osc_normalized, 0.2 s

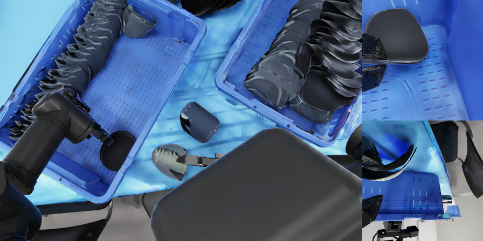R 174 13 93, 56 77 -32, 22 23 95, 50. L 358 188 46, -41 -13 -90, 87 26 -43, 8. Camera 156 21 996, 14 -8 -99, -51 -86 0

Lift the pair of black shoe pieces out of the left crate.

[0.000, 0.000, 0.000, 0.000, 0.000, 0.000, -0.05, 0.010, -0.005, 0.008, 0.000, 0.000, 0.000, 1.00]
